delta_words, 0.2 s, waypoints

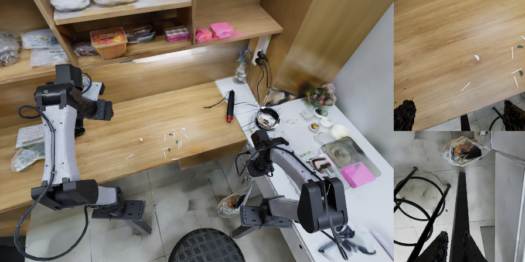R 280 849 332, 0 100 -2, 98 0 18, 15. L -337 594 461, 2 88 47, 100 0 -4, 75. Camera 917, 2 84 55, 100 -3 0

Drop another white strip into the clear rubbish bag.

R right 3 up 32 away 4 tipaway 3 cw 2 tipleft 1 open 5 L right 14 down 18 near 1 tipnear 1 cw 4 tipleft 1 close 43
